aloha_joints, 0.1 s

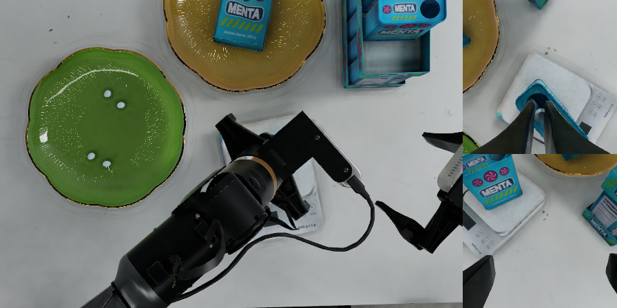R joints -20 73 -40 47 59 -97, 257 -240 158, 37 52 -77, 80 -59 -2, 99. L joints -50 110 -95 -1 57 1, 291 -72 152, 22 -27 -94, -79 -62 0, 7. Camera 288 -29 805, 0 2 -100, -4 -100 -2
[-0.877, 1.928, -1.654, -0.018, 0.994, 0.022, 0.07, -0.345, 1.266, -0.696, 0.816, 1.023, -1.697, 0.99]

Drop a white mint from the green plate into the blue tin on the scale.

[-0.871, 1.949, -1.686, -0.021, 1.002, 0.028, 0.20, -0.345, 1.266, -0.696, 0.816, 1.023, -1.697, 1.00]
